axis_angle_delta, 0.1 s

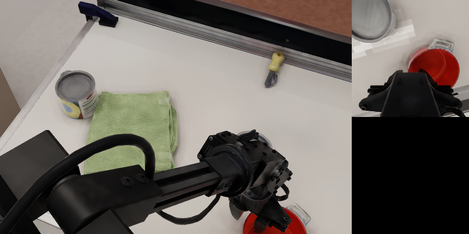R 225 -138 55, 1 -7 -100, -28 -96 7, 26. Camera -4 -115 606, 52 20 -83, 35 -94 0

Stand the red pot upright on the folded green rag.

position: 0.1 0.2 -1.5; rotation: 0.32 0.55 0.77 0.9; gripper: 2.2
